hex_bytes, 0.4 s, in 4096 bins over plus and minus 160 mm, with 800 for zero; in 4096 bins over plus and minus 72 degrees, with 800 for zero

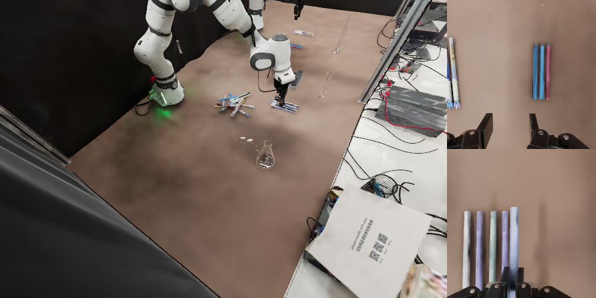R 259 780 861, 15 99 -6, -51 2 -86, 10. L 477 659 1618, 0 100 0, -55 0 -84, 43. Camera 840, -7 81 59, 100 8 0

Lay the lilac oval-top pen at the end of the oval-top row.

7FD8048087F97FA803FF7800800800800800800815
